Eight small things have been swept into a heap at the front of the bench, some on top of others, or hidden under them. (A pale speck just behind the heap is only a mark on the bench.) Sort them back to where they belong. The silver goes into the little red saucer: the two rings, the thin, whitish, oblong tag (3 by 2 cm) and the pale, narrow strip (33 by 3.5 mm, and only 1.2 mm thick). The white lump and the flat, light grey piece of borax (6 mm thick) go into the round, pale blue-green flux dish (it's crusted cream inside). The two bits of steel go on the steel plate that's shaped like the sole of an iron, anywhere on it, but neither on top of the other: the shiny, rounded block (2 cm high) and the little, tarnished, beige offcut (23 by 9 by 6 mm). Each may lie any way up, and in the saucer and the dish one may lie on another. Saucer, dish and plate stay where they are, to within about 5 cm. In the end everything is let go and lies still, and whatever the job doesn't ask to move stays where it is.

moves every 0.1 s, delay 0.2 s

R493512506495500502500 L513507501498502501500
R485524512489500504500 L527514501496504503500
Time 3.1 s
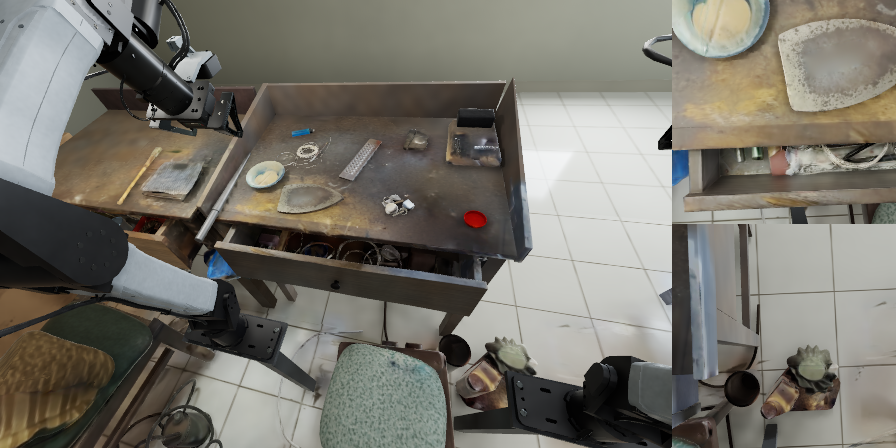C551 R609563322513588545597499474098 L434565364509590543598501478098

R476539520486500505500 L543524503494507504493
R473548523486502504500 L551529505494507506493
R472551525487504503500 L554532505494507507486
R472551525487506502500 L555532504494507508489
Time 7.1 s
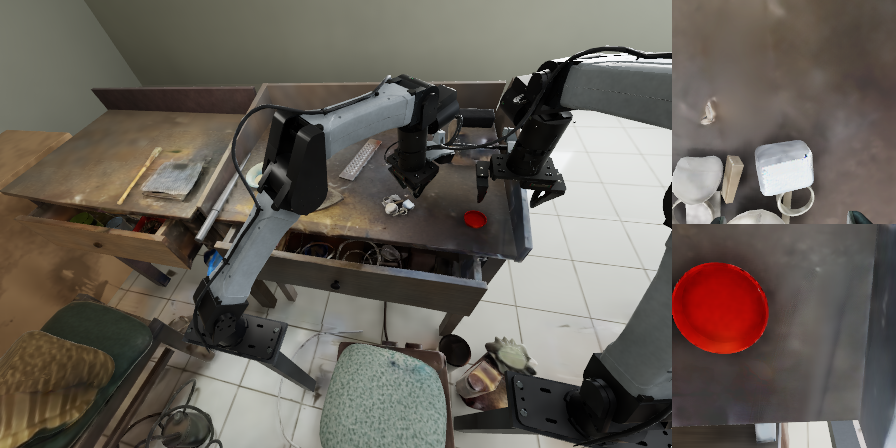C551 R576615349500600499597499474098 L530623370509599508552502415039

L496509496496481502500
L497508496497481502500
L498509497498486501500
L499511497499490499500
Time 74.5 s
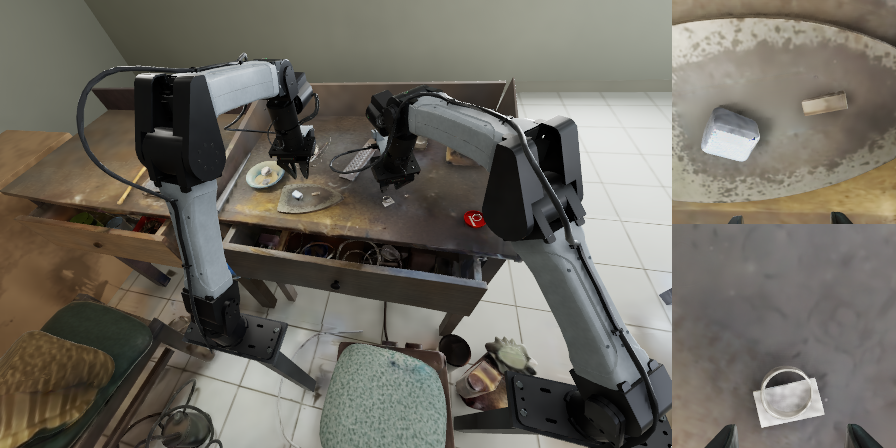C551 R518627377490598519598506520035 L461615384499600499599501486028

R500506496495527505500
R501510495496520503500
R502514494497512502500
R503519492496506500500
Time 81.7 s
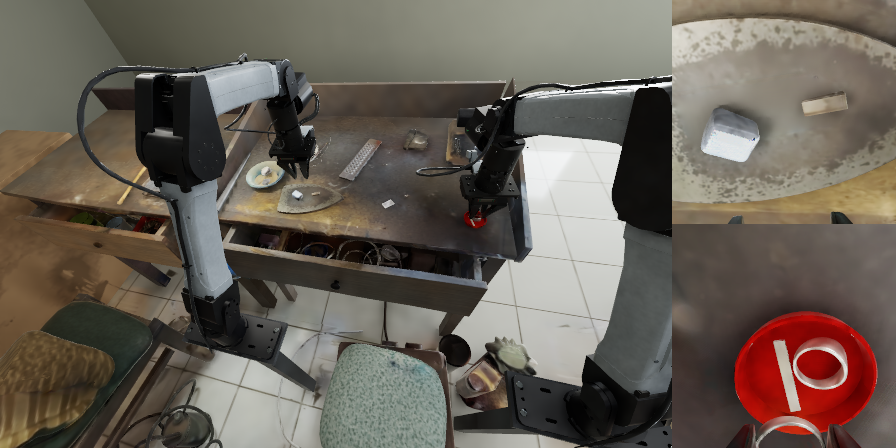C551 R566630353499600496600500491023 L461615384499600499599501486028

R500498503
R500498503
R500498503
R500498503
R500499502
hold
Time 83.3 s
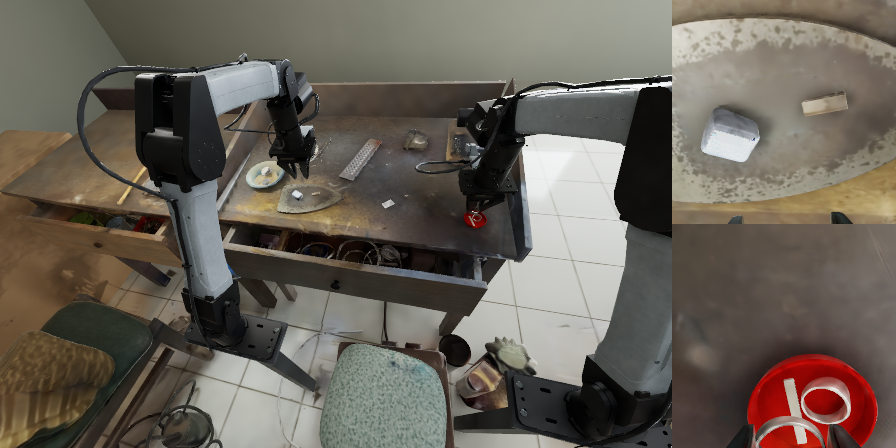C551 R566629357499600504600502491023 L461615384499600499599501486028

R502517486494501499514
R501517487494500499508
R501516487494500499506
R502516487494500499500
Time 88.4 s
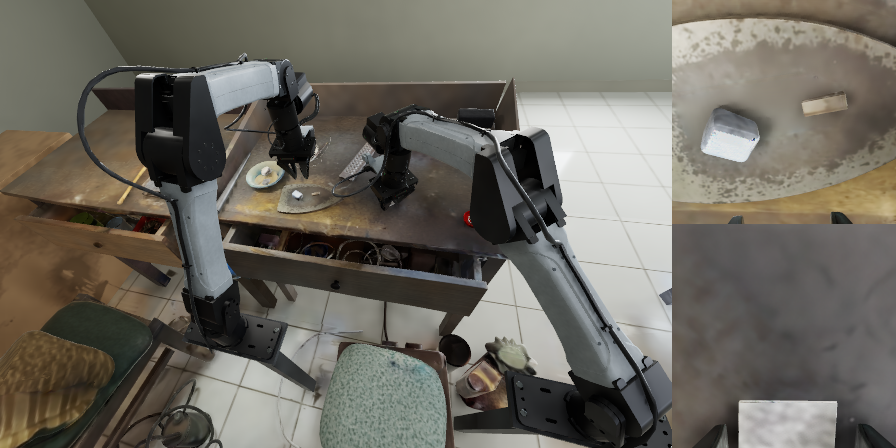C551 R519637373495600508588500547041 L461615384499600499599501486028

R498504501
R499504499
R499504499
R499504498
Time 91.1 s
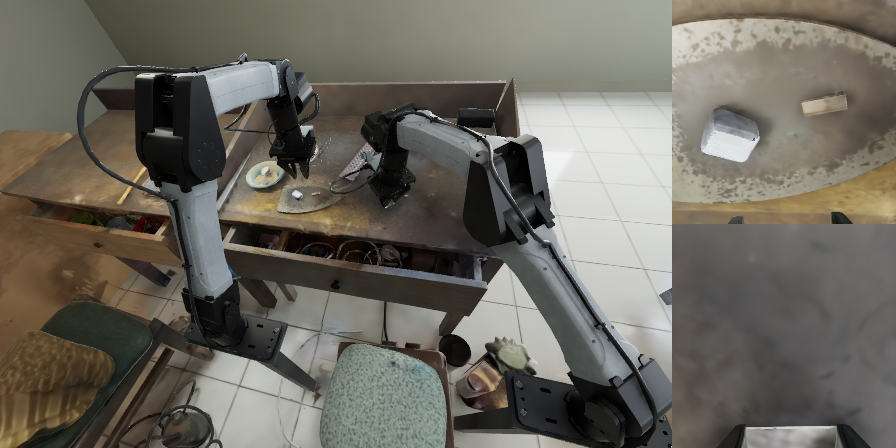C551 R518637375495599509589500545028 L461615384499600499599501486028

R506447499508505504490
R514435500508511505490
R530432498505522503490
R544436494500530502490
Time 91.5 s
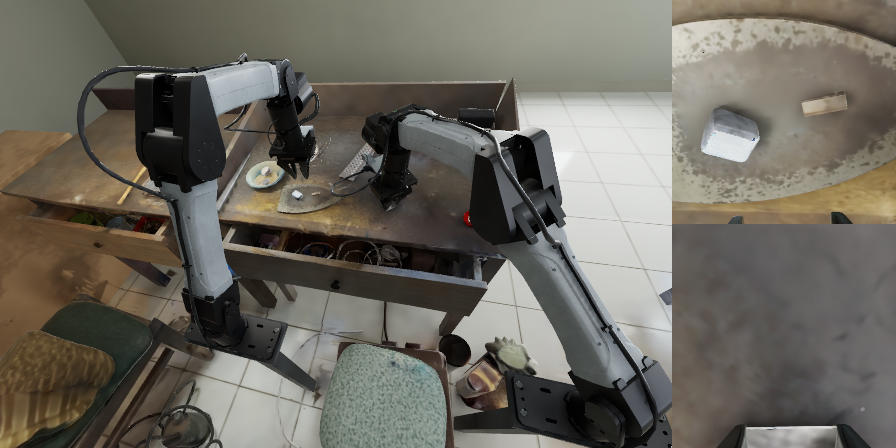C551 R518637372495600508589501545028 L461615384499600499599501486028

R555452493496538499490
R558465493494541497490
R556470492498543498490
R553470492502544499490
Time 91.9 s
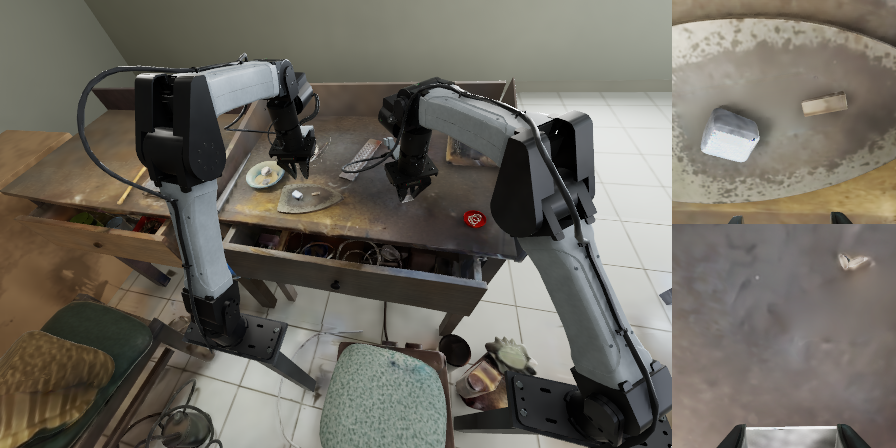C551 R530625367499600499598501518028 L461615384499600499599501486028

R556469489505545499490
R557467490509546499490
R558470488509545499490
R559474486508544499490
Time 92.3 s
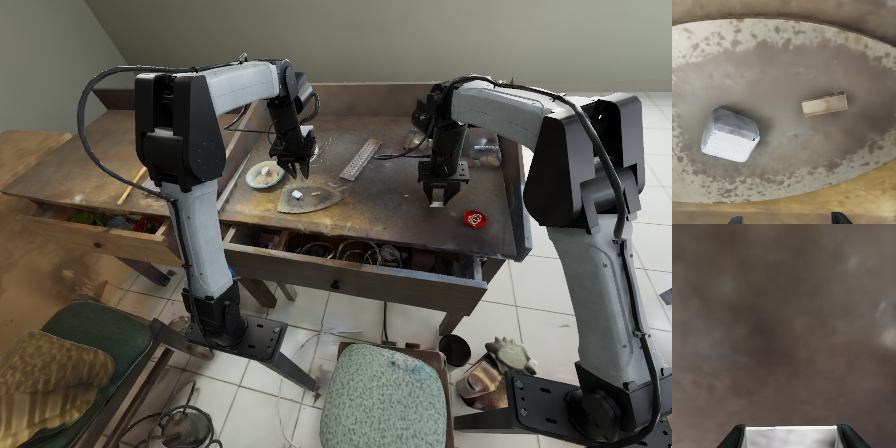C551 R547626361501600491597496476028 L461615384499600499599501486028

R549486489508537499490
R539496493508531499490
R523499497507520499490
R513498499506512499490
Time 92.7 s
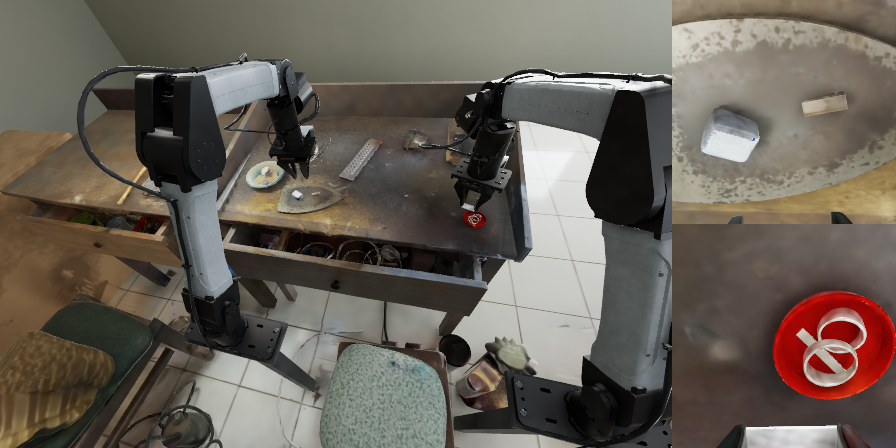C551 R564626356499600493578496438028 L461615384499600499599501486028

R507489503507506499490
R507483504507504499490
R507480505507503499490
R506480505507502499490
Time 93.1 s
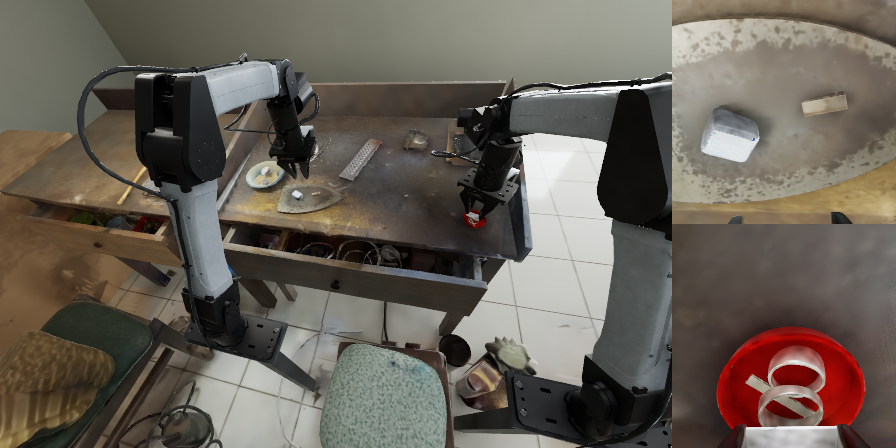C551 R567631354499600492571495429028 L461615384499600499599501486028

R506480505507502498490
R506480505507501498490
R506481505507501498490
R505484504506501498490
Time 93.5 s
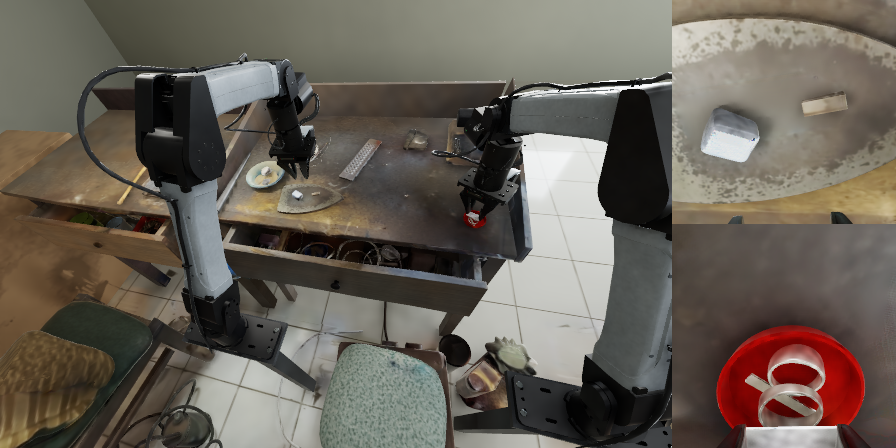C551 R567631354499600492570496429028 L461615384499600499599501486028

R505491502503501498490
R504499500
R503502500
R502502499
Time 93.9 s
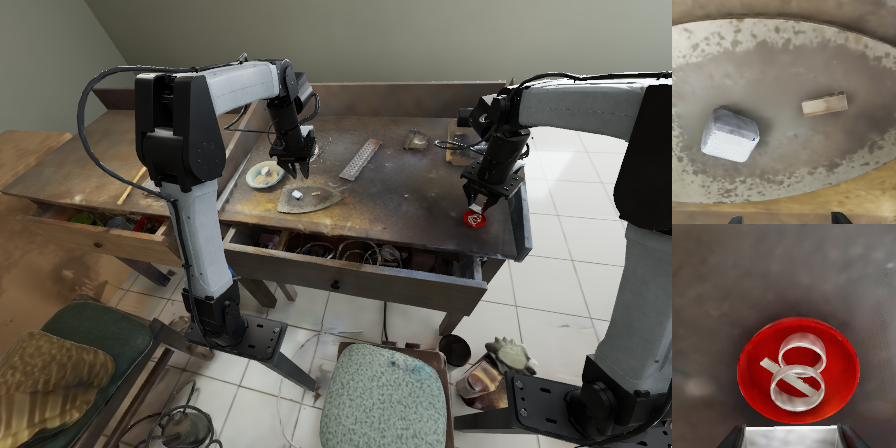C551 R567626356499600499569500428028 L461615384499600499599501486028

R501502499
R500502499
R500502500
R500502499
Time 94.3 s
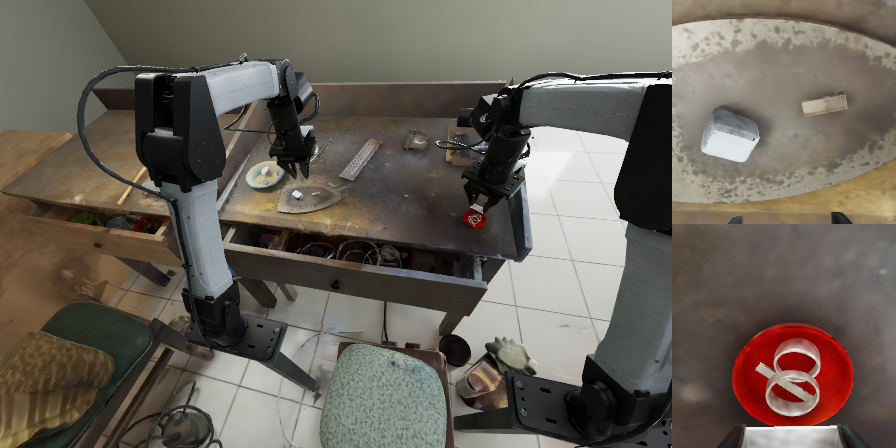C551 R568626356500600499569499428028 L461615384499600499599501486028

hold
R500502499
R500502499
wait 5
R500508499
R501515499
R501518499
R500518500
R500516500
R499515500
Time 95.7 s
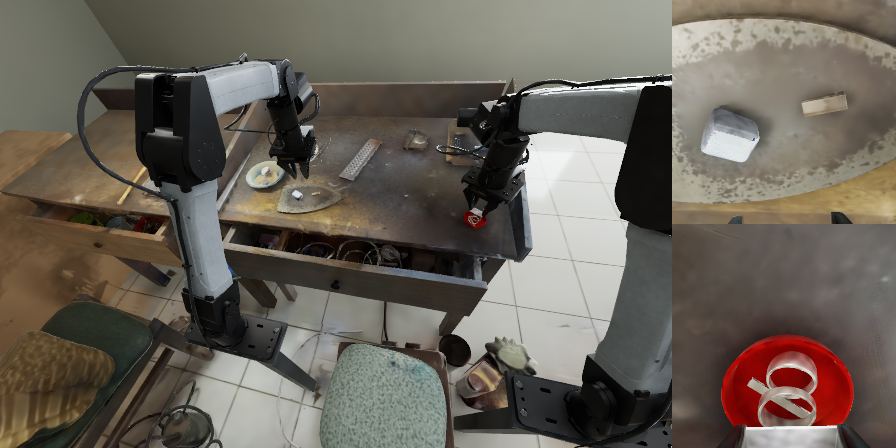C551 R568629355500600499569499427028 L461615384499600499599501486028

R499512499
R499509500
R499507500499499501514
R499506501499499501508
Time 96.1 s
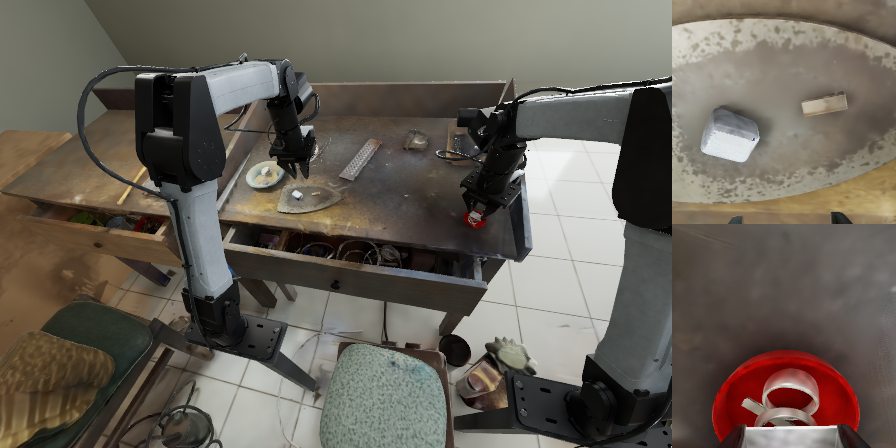C551 R568632355500600499569499427028 L461615384499600499599501486028

R499506501499499501506
R499506501
R498504501
R498502501
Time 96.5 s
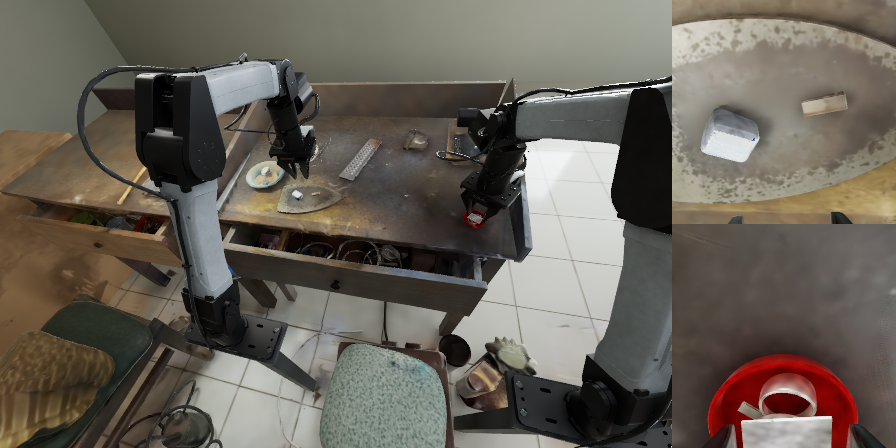C551 R568633355500600499569499427036 L461615384499600499599501486028

hold
R499494503
R499488504
R499475506
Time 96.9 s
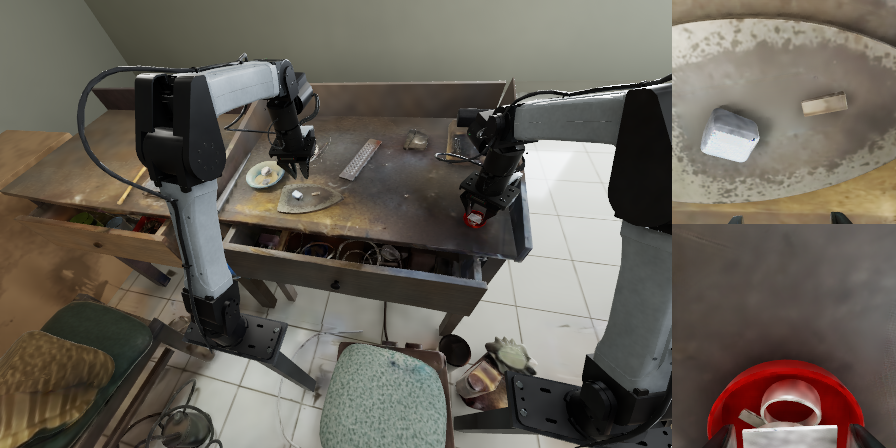C551 R568634355500600498569499428036 L461615384499600499599501486028

R499462508
R500456509504500500500
R501453508505500500500
R509456499506500500500
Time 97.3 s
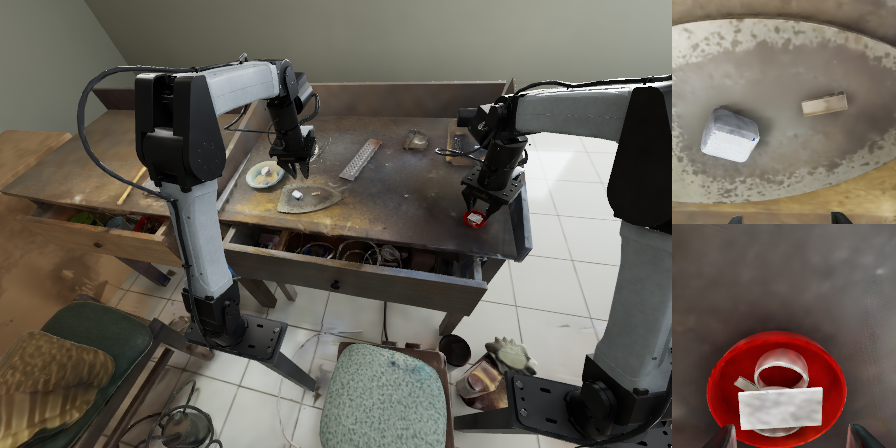C551 R568630354500600495569496428036 L461615384499600499599501486028

R516459491507500500500
R519467487507500500500
R518477482505500500500
R510486487503499500500
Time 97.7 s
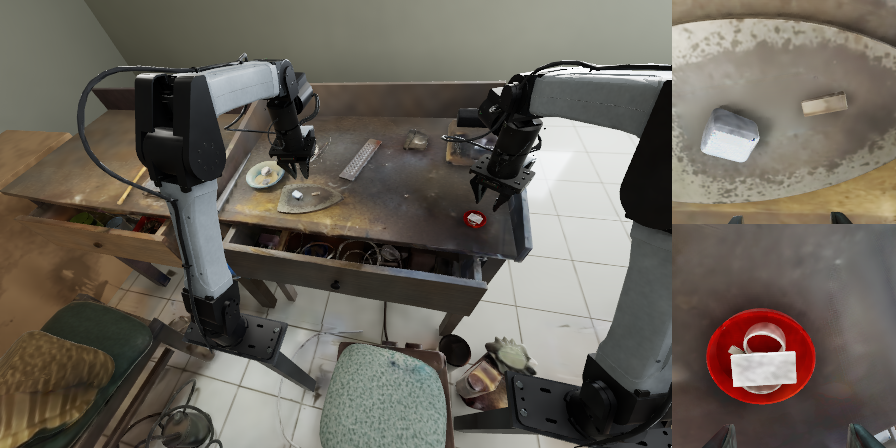C551 R570622354500600495569497428036 L461615384499600499599501486028

R505489493
R501488498503499500500
R500487499504499500500
R500487499504500500500
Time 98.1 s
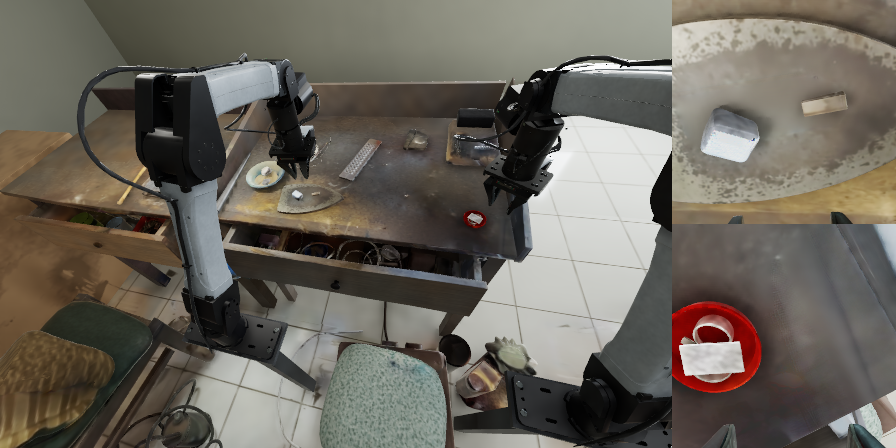C551 R575619349499600495569497427036 L461615384499600499599501486028

R500487499504500500500
R500488500504500500500
R500492501
R500498500
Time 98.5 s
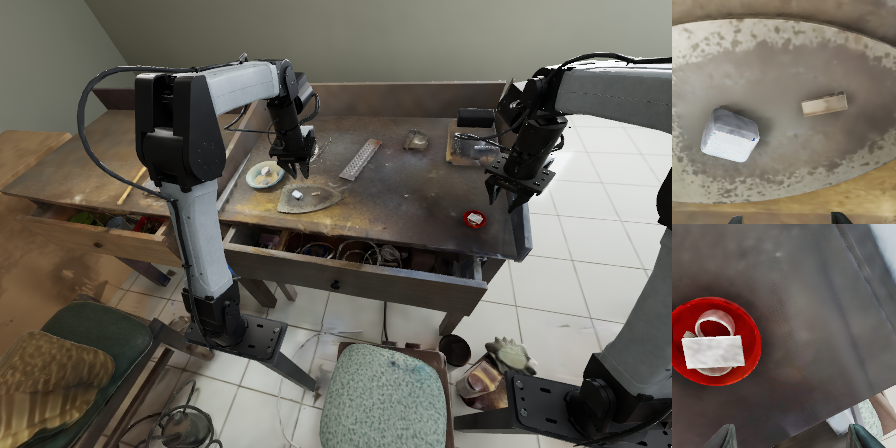C551 R575617349499600497569498428036 L461615384499600499599501486028

hold
hold
hold
hold
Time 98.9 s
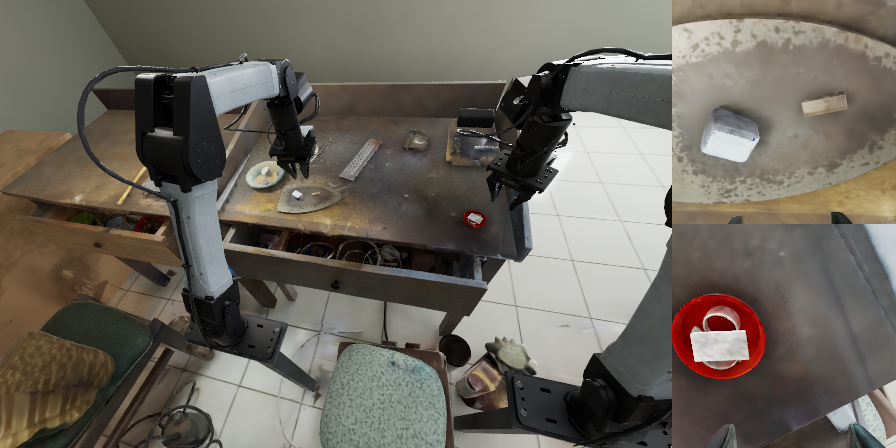C551 R575616349499600499569500428036 L461615384499600499599501486028

hold
hold
hold
hold
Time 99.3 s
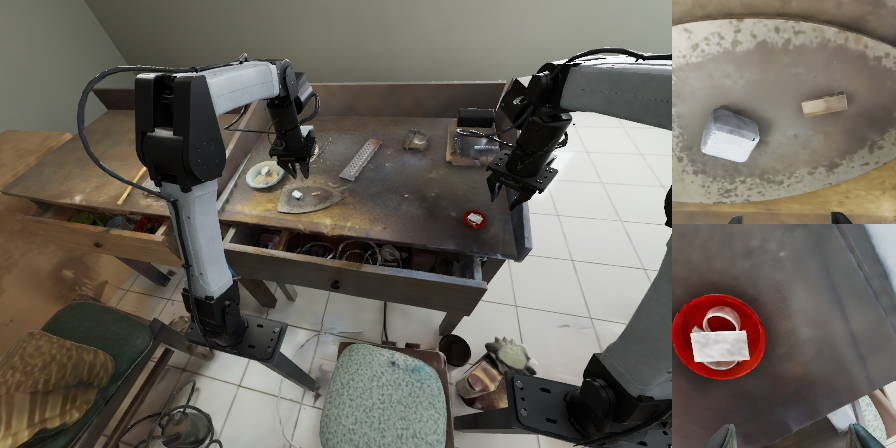C551 R575616349499600499569500428036 L461615384499600499599501486028

hold
hold
hold
hold
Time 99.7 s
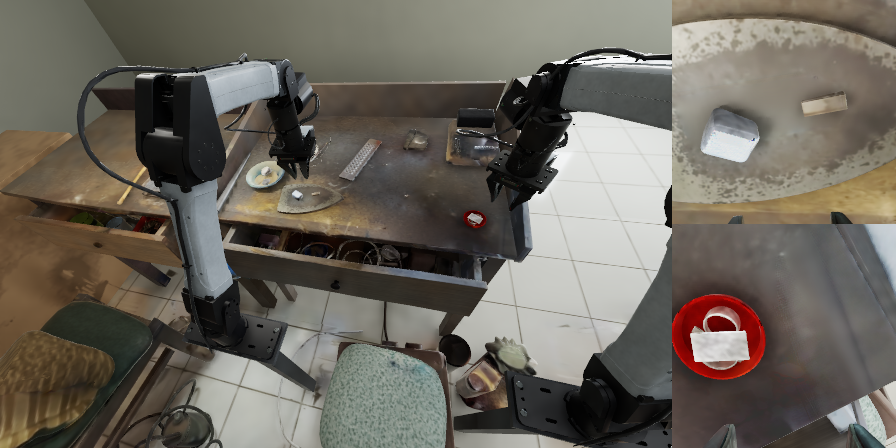C551 R575616349499600499569500428036 L461615384499600499599501486028

hold
hold
hold
hold
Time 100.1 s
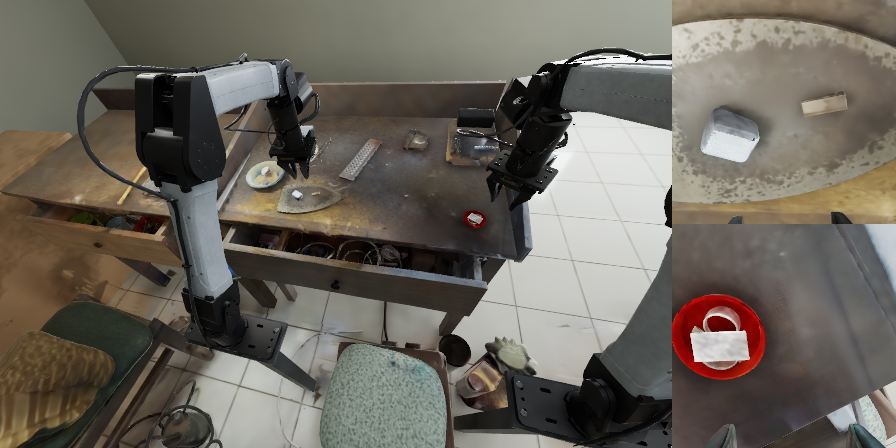C551 R575616349499600499569500428036 L461615384499600499599501486028

done
